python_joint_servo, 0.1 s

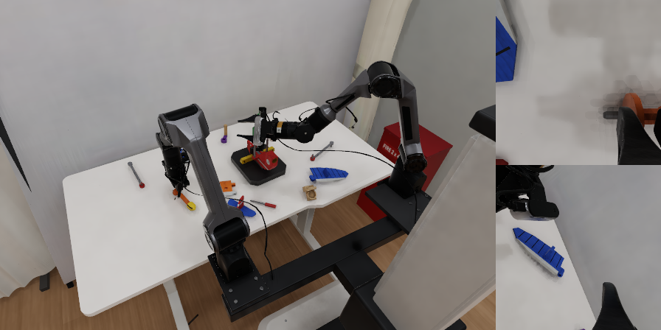R joints 52 115 -58 17 -42 -63, 360 97 237, 73 64 -22, 55 -36 76, 41. L joints 5 125 -73 0 40 79, 388 343 42, 4 2 -100, -96 -27 -4, 20. Camera -392 449 840, 66 -33 -68, -45 -89 0
right.servo_j([0.912, 2.000, -1.017, 0.302, -0.725, -1.102])
right.gripper.move(0.041)
left.servo_j([0.087, 2.176, -1.272, 0.003, 0.690, 1.383])
left.gripper.move(0.020)

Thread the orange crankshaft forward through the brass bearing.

left.servo_j([0.096, 2.179, -1.263, 0.012, 0.673, 1.375])
left.gripper.move(0.007)
